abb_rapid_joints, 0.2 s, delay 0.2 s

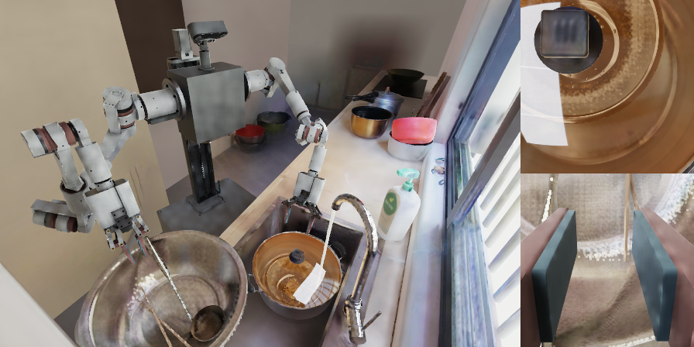R joints 155 -47 -93 -93 49 141 7, 475 -536 195, 24 1 -97, 0 -100 -1, 25. L joints -146 -101 147 -69 -48 83 13, 607 -79 70, 10 -42 -90, -96 -27 2, 77. Camera 979 -579 713, -61 55 -56, 67 74 0
T_ROB_R: MoveAbsJ [155.4,-47.1,-93.2,-92.7,48.7,140.9,7.2], vmax, fine, tool0;
T_ROB_R: g_MoveTo 24.6;
T_ROB_L: MoveAbsJ [-145.6,-100.9,146.5,-68.5,-48.3,82.6,12.9], vmax, fine, tool0;
T_ROB_L: g_MoveTo 77.2;

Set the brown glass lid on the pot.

T_ROB_R: g_MoveTo 24.8;
T_ROB_L: MoveAbsJ [-146.5,-93.5,145.7,-89.7,-52.5,93.9,2.5], vmax, fine, tool0;
T_ROB_L: g_MoveTo 78.2;
